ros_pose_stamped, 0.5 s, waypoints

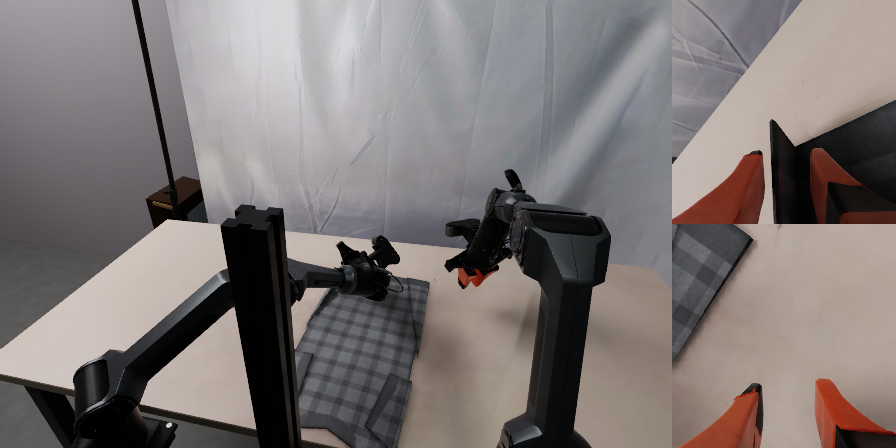R 451 -284 89, 17 10 -98, 48 -88 -1, 31. L 530 0 45, 85 31 -42, -15 -63 -76, 28. Camera -272 -95 620, 86 15 -49, 17 -98 0
right_pose: {position: {x: 0.4506, y: -0.2836, z: 0.0886}, orientation: {x: -0.965, y: -0.245, z: -0.095, w: 0.028}}
right_gripper: {position: 0.0307}
left_pose: {position: {x: 0.5301, y: -0.0004, z: 0.0448}, orientation: {x: -0.800, y: 0.268, z: -0.421, w: 0.333}}
left_gripper: {position: 0.0276}

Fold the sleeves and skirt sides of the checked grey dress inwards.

right_pose: {position: {x: 0.4506, y: -0.2836, z: 0.0886}, orientation: {x: -0.965, y: -0.244, z: -0.095, w: 0.027}}
left_pose: {position: {x: 0.5197, y: -0.0334, z: 0.0597}, orientation: {x: -0.845, y: 0.228, z: -0.429, w: 0.225}}
left_gripper: {position: 0.0401}
